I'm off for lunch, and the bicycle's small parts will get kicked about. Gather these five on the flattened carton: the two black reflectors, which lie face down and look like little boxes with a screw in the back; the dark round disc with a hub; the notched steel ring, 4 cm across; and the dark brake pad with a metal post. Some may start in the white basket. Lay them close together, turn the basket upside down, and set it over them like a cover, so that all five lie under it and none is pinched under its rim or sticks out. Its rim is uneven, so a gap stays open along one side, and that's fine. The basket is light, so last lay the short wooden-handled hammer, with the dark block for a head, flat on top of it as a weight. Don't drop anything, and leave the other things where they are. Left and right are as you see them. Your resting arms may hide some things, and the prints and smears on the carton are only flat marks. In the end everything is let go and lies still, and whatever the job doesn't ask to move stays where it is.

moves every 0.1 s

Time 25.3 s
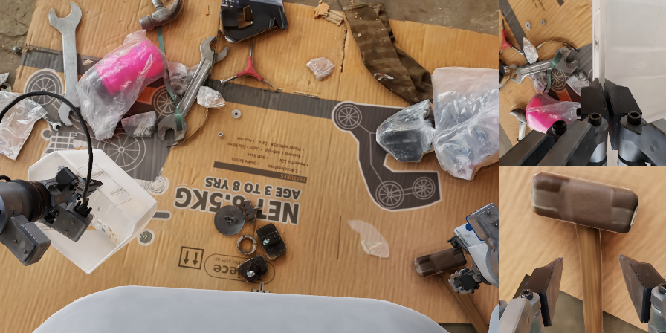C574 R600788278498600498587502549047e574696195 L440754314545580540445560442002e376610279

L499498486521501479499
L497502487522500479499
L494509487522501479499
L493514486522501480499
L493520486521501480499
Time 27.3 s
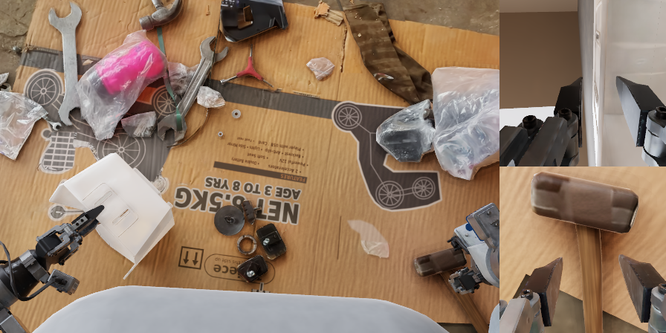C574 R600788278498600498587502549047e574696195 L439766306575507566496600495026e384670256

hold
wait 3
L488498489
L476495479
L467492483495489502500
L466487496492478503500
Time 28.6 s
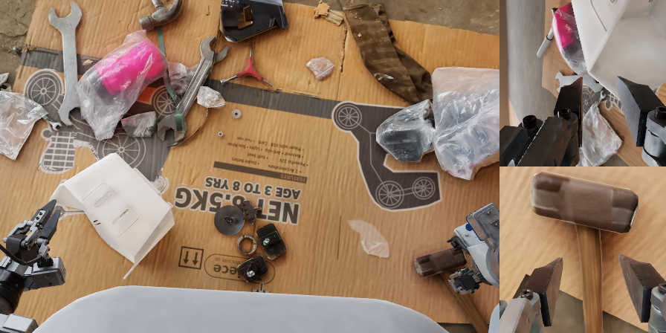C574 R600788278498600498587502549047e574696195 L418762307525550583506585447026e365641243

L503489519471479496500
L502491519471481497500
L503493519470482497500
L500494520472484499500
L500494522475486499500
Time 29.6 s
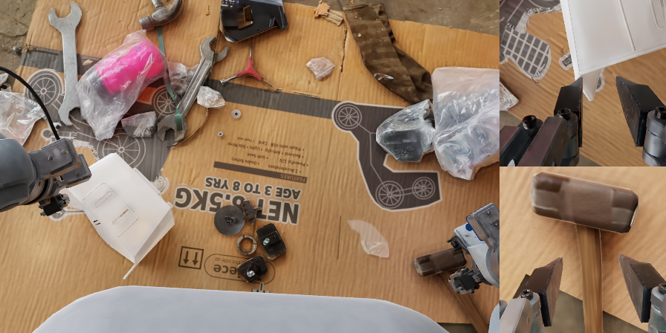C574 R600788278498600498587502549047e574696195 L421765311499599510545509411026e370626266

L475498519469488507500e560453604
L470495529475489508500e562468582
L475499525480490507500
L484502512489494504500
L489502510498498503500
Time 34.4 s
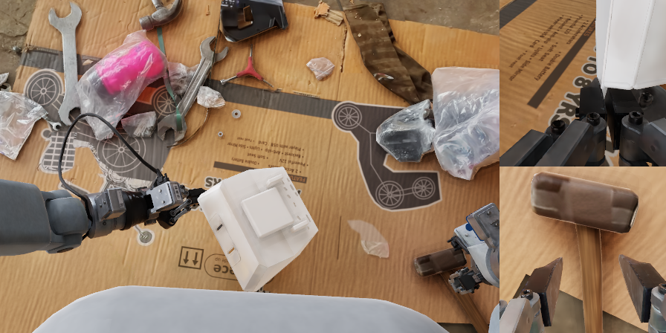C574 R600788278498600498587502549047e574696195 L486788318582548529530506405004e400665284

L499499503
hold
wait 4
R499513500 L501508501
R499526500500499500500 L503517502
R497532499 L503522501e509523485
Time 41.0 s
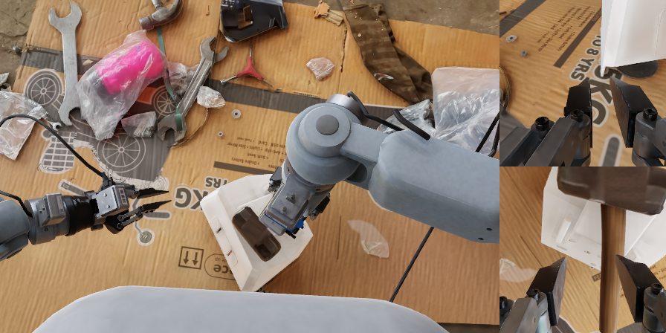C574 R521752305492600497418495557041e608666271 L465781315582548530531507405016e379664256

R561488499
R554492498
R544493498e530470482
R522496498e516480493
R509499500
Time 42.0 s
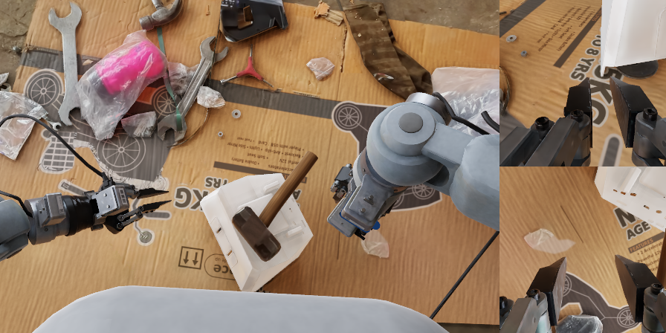C574 R542749304492600498418495556041e623653262 L465781315582548530531507405016e379664256

hold
hold
hold
hold
hold
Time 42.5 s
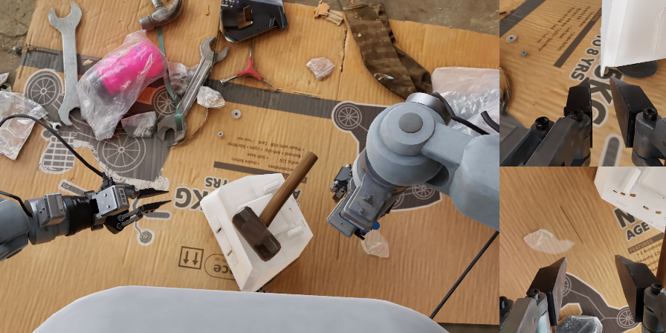C574 R541749304492600497418495556041e623653262 L465781315582548530531507405016e379664256

hold
hold
hold
hold
hold
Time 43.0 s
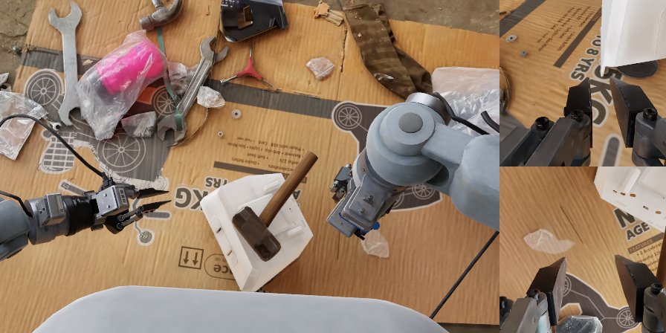C574 R541749304492600497418495556041e623653262 L465781315582548530531507405016e379664256

done
